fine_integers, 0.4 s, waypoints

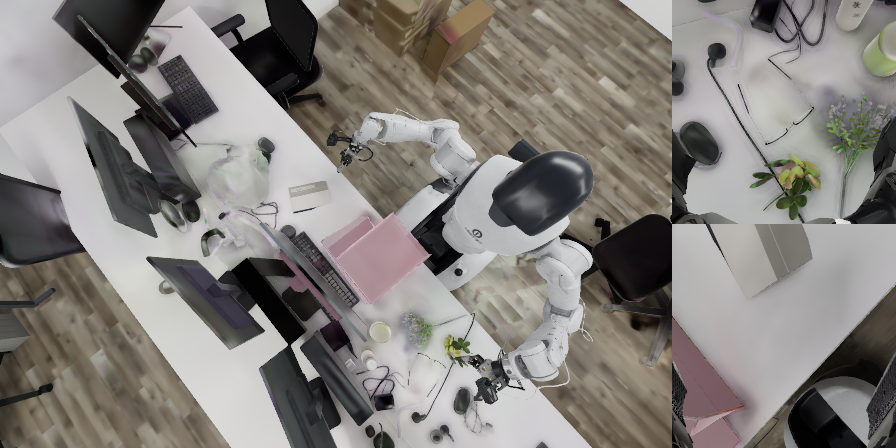R 212 -592 130, 64 -6 -76, -69 -47 -55, 120. L 460 346 333, 77 -21 -60, -28 -96 -1, 120. Camera 621 -140 1532, -15 -17 -97, -76 65 0
21194,-59204,13026,-22931,14112,-8867,12020,45968,34612,33342,26815,-3884,13541,12017

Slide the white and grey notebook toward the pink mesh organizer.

22754,-61202,2252,-20303,19320,-4746,12020,45968,34612,33342,26815,-3884,13541,12020
